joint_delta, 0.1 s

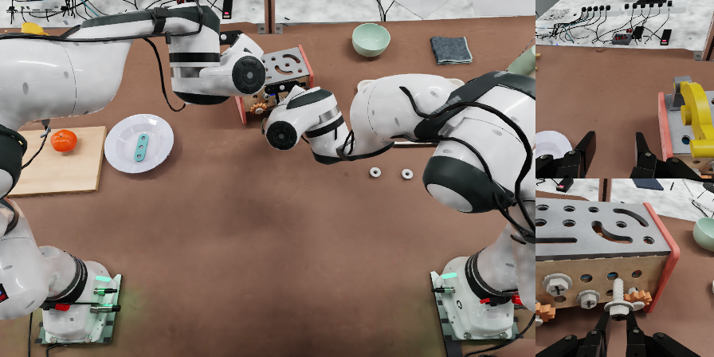R joints 74 31 -26 -112 -67 148 103, 519 -59 121, 75 -11 -65, 5 -97 22, 20. L joints -58 9 8 -116 56 123 -96, 513 153 276, 65 32 -69, 27 -95 -18, 44. Camera -188 -2 1049, 44 2 -90, -1 -100 -2

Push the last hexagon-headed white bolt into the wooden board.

R499495499498504489493480 L500500500500500499500501
